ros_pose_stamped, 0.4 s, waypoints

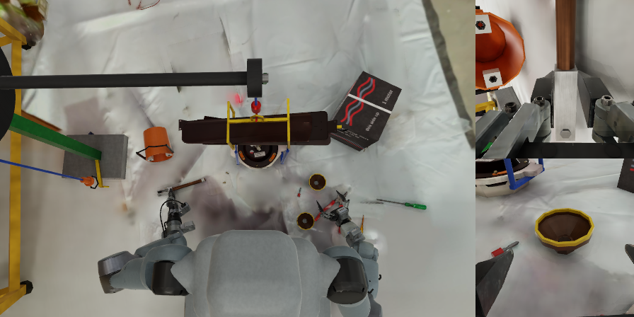R 244 -316 72, 83 41 -38, 45 -89 1, 101. L 266 421 20, 83 24 -51, -50 -13 -86, 20. Camera 127 -7 1591, 19 7 -98, 1 -100 -6
right_pose: {position: {x: 0.2442, y: -0.3162, z: 0.0717}, orientation: {x: -0.807, y: -0.194, z: -0.544, w: 0.126}}
right_gripper: {position: 0.1010}
left_pose: {position: {x: 0.2663, y: 0.4205, z: 0.0197}, orientation: {x: -0.690, y: 0.528, z: -0.294, w: 0.398}}
left_gripper: {position: 0.0200}

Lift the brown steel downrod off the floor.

right_pose: {position: {x: 0.2440, y: -0.3168, z: 0.0711}, orientation: {x: -0.807, y: -0.194, z: -0.544, w: 0.125}}
left_pose: {position: {x: 0.2674, y: 0.4191, z: 0.0213}, orientation: {x: -0.688, y: 0.529, z: -0.296, w: 0.399}}
left_gripper: {position: 0.0173}
